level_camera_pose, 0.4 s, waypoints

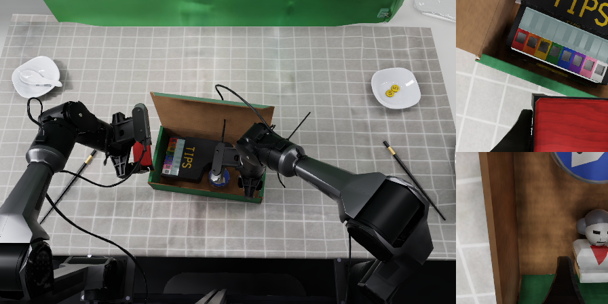R 42 811 229, 0 100 -1, 14 1 99, 44. L -212 738 263, 35 93 5, 18 -1 -98, 76. Camera 856, -2 94 34, 100 2 0
R510703307500600499514501599044 L447685316535593505518499402076

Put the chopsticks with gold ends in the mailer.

R516690307496600498518503598045 L461683313533594499499499400064
